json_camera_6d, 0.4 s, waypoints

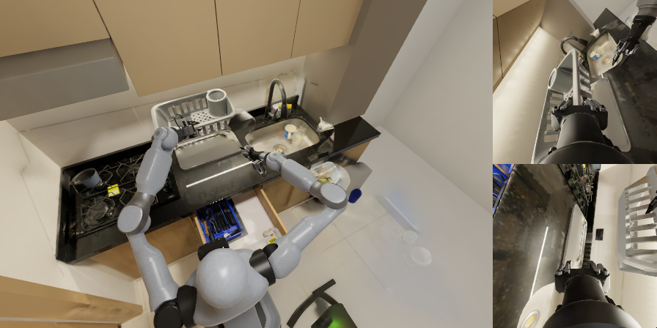R -25 -82 1346, -61 -24 75, -32 -79 -52, 49. L -255 -211 1185, 32 -33 89, 27 93 25, 26. Camera 1185, 0 -61 -80
{"right": {"position": [-0.025, -0.082, 1.346], "rotation": [-0.719, 0.561, -0.410, -0.325, -0.793, -0.516], "gripper": 0.049}, "left": {"position": [-0.255, -0.211, 1.185], "rotation": [0.910, -0.160, -0.383, 0.270, 0.929, 0.252], "gripper": 0.026}}

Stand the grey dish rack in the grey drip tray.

{"right": {"position": [-0.025, -0.083, 1.345], "rotation": [-0.720, 0.561, -0.408, -0.322, -0.791, -0.520], "gripper": 0.050}, "left": {"position": [-0.248, -0.141, 1.326], "rotation": [0.914, -0.172, -0.368, 0.282, 0.921, 0.268], "gripper": 0.000}}
